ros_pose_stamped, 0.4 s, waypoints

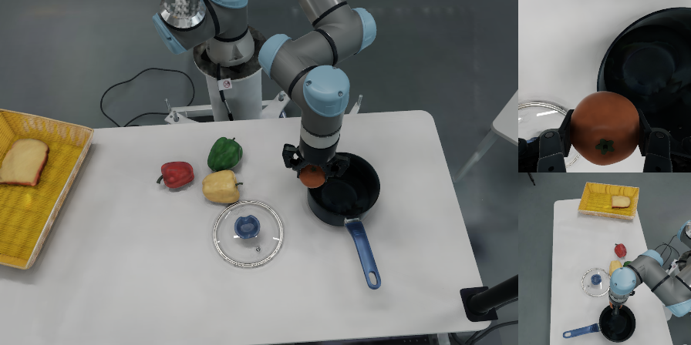R 372 422 130, 0 0 -100, -25 97 0, 58. Camera 826 532 994, -41 -23 -88, -45 89 -2
pose: {position: {x: 0.3722, y: 0.4220, z: 0.1297}, orientation: {x: -0.124, y: 0.992, z: 0.001, w: 0.001}}
gripper: {position: 0.0577}

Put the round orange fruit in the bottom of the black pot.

pose: {position: {x: 0.3370, y: 0.4903, z: 0.0641}, orientation: {x: -0.124, y: 0.992, z: 0.000, w: 0.000}}
gripper: {position: 0.0177}
